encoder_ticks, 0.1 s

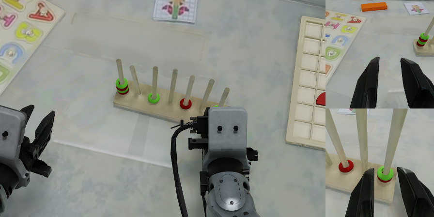R joints -36 -14 30 9 31 23 -21, 378 -46 27, 88 21 -43, 24 -97 1, 25. L joints -2 17 14 -43 -19 55 -4, 294 194 86, 91 -7 -41, -7 -100 0, 25. Camera 117 -24 711, 34 9 -94, 24 -97 0
1637,1886,2391,2149,2400,2309,1811,25,2023,2239,2210,1559,1835,2673,1998,25

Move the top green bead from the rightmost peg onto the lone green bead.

1633,1888,2392,2154,2399,2308,1811,10,2023,2239,2210,1559,1835,2673,1998,24
